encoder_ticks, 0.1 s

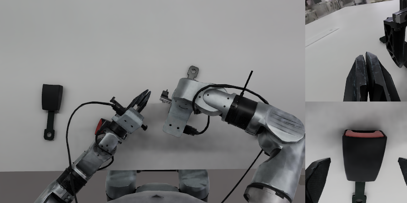R joints -65 -41 74 -1 -20 -6 76, 244 -70 38, -4 1 -100, 38 93 0, 81. L joints -2 37 -39 -11 -6 -9 5, 271 22 77, 78 -62 -9, -62 -74 -27, 0. Camera 167 1 721, 13 1 -99, -1 -100 -1
1303,1585,2888,2034,1821,1981,2911,81,2022,2465,1609,1922,1980,1943,2104,0

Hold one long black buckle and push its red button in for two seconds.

1319,1598,2903,2069,1803,1969,2881,82,2022,2465,1609,1922,1980,1943,2104,0
